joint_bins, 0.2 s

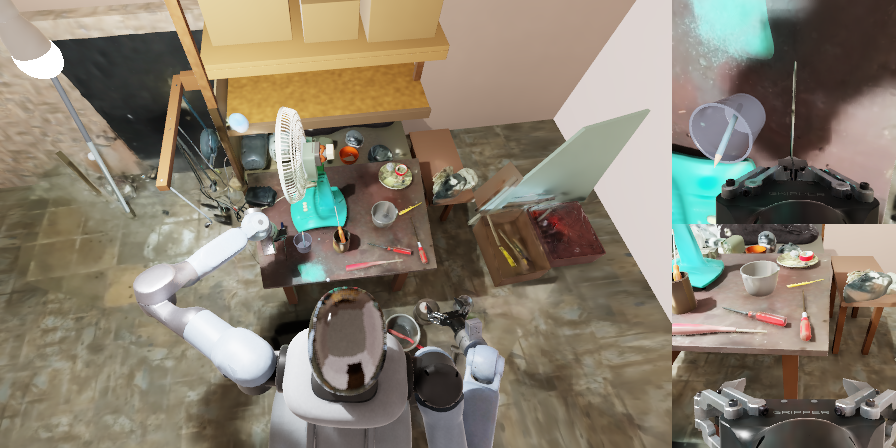R joints -113 77 72 135 20 -32 -38, 295 -334 115, 79 21 -58, 24 -97 -3, 103. L joints -18 -30 65 -95 36 -26 48, 544 262 53, 33 -14 -93, -25 94 -23, 3. Camera -110 8 1353, 49 3 -87, 5 -100 -1

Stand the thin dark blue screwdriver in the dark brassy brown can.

128 128 128 128 128 128 128 255 125 130 116 114 75 161 147 0
